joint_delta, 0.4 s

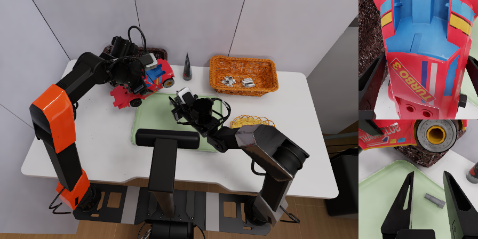R joints 49 105 -47 -48 -11 -6, 342 15 167, 76 62 -20, 64 -76 12, 31. L joints -29 107 -109 52 0 33, 379 127 201, 52 -31 -80, -79 -54 -30, 90. Camera -109 -34 799, 49 3 -87, 8 -100 1

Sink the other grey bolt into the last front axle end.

R404518372709707397499 L500500500500500500460
